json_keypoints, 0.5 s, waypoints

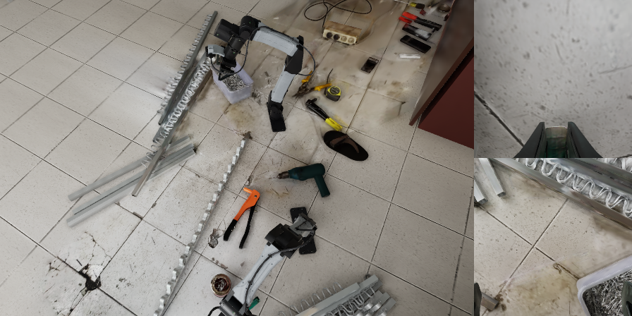R 278 -356 305, 49 1 -87, 1 -100 -1, 98. L 299 599 45, -10 -3 -99, 50 -86 -3, 16. Camera 325 724 1282, -6 -53 -85, -99 11 0
{"right": {"points": [219.6, -357.4, 410.0, 277.8, -297.4, 305.6, 278.5, -415.6, 305.0]}, "left": {"points": [312.0, 602.3, 163.9, 308.5, 583.5, 44.1, 290.5, 614.4, 45.1]}}

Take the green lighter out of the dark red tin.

{"right": {"points": [219.5, -357.4, 410.1, 277.7, -297.3, 305.7, 278.5, -415.5, 305.0]}, "left": {"points": [318.3, 603.0, 143.7, 314.8, 582.3, 24.6, 299.9, 608.2, 24.3]}}
